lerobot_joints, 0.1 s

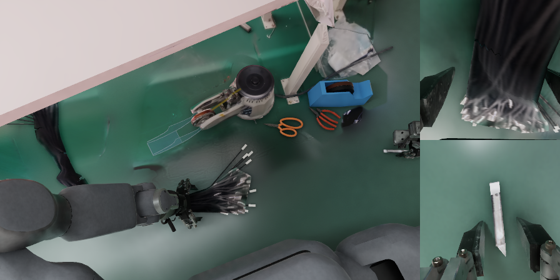R joints -62 -29 -28 95 35 8 -36, 195 -634 15, 0 0 -100, 94 -35 0, 35. L joints 117 72 -50 -128 106 -3 -5, 256 49 17, -7 -40 -91, 99 -17 0, 88. Camera 167 44 1063, 25 -9 -96, -34 -94 0
{"right_j1.pos": -61.6, "right_j2.pos": -29.1, "right_j3.pos": -28.3, "right_j4.pos": 95.0, "right_j5.pos": 34.8, "right_j6.pos": 7.7, "right_j7.pos": -36.0, "right_grip.pos": 40, "left_j1.pos": 117.1, "left_j2.pos": 72.1, "left_j3.pos": -49.8, "left_j4.pos": -127.5, "left_j5.pos": 105.5, "left_j6.pos": -3.4, "left_j7.pos": -4.7, "left_grip.pos": 100}

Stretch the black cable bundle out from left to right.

{"right_j1.pos": -61.6, "right_j2.pos": -29.1, "right_j3.pos": -28.3, "right_j4.pos": 95.0, "right_j5.pos": 34.8, "right_j6.pos": 7.7, "right_j7.pos": -36.0, "right_grip.pos": 40, "left_j1.pos": 116.7, "left_j2.pos": 72.0, "left_j3.pos": -49.8, "left_j4.pos": -127.7, "left_j5.pos": 105.4, "left_j6.pos": -3.5, "left_j7.pos": -4.9, "left_grip.pos": 100}
